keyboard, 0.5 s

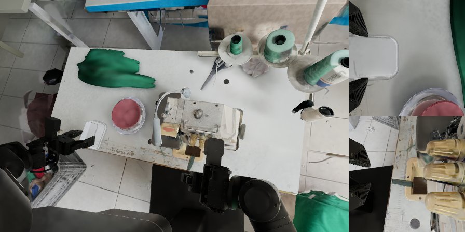R -135 732 -65, -43 90 2, 89 42 -16, 29. L -626 797 113, 13 91 40, 94 1 -34, 71. Camera 858, -26 94 21, 97 26 0

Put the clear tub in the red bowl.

L> d5 f1 s30 q18 x5
